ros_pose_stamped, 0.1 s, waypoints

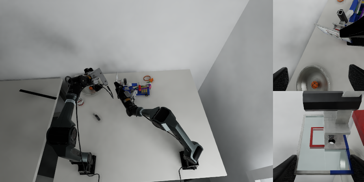R 465 131 139, 87 49 -1, 0 -2 -100, 73. L 427 229 284, 67 -27 -69, -72 -47 -51, 85. Camera -187 15 1029, 57 -2 -82, -4 -100 -1
right_pose: {position: {x: 0.4647, y: 0.1308, z: 0.1395}, orientation: {x: -0.615, y: 0.356, z: -0.361, w: 0.604}}
right_gripper: {position: 0.0728}
left_pose: {position: {x: 0.4271, y: 0.2290, z: 0.2836}, orientation: {x: -0.766, y: 0.510, z: -0.384, w: 0.078}}
left_gripper: {position: 0.0848}

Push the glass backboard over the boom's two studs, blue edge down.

right_pose: {position: {x: 0.4632, y: 0.1259, z: 0.1418}, orientation: {x: -0.619, y: 0.354, z: -0.361, w: 0.601}}
right_gripper: {position: 0.0318}
left_pose: {position: {x: 0.4273, y: 0.2290, z: 0.2842}, orientation: {x: -0.762, y: 0.516, z: -0.384, w: 0.076}}
left_gripper: {position: 0.0851}
